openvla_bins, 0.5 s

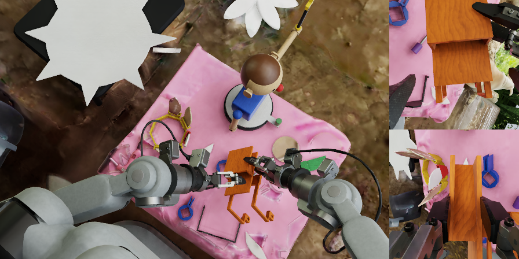R 151 92 1114, -54 -18 82, 59 62 52, 32. L 93 145 1073, 64 17 75, 76 -20 -61, 96. Camera 1275, 0 -26 -97

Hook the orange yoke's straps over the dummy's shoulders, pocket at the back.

128 128 128 128 129 129 0 131 128 132 127 127 128 244
